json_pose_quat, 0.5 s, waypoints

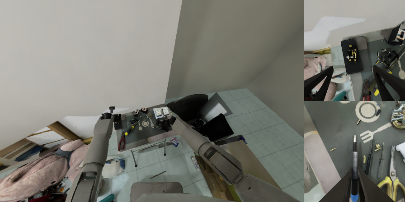R 593 -38 31, 10 48 -87, 98 -19 1, 14. L 644 391 131, 48 5 -88, 9 -100 0, 89. Base. Camera 160 59 970, 64 -1 -77, -1 -100 1
{"right": {"position": [0.593, -0.038, 0.031], "rotation": [0.156, -0.747, -0.615, -0.199], "gripper": 0.014}, "left": {"position": [0.644, 0.391, 0.131], "rotation": [0.012, -0.967, -0.043, -0.250], "gripper": 0.089}, "base": [0.000, 0.000, 0.000]}

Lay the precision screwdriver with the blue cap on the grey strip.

{"right": {"position": [0.594, -0.042, 0.049], "rotation": [0.154, -0.747, -0.616, -0.199], "gripper": 0.000}, "left": {"position": [0.645, 0.391, 0.131], "rotation": [0.013, -0.967, -0.043, -0.250], "gripper": 0.090}}
